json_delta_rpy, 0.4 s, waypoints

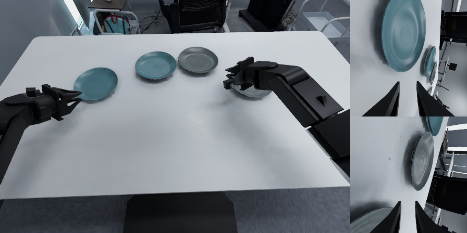R 680 -184 74, 69 45 -57, 49 29 82, 20. L 556 371 79, 73 -40 -55, 49 -26 83, 24. Base. Camera 219 27 518, 50 0 -86, 0 -100 0

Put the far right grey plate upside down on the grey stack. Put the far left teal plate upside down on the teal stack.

{"right": {"position": {"x": -88.1, "y": -123.5, "z": -1.1}, "rotation": {"roll": 0.8, "pitch": -1.6, "yaw": -5.4}, "grip": 0.24}, "left": {"position": {"x": -13.7, "y": 54.8, "z": -16.8}, "rotation": {"roll": 1.3, "pitch": 0.6, "yaw": 3.6}}}
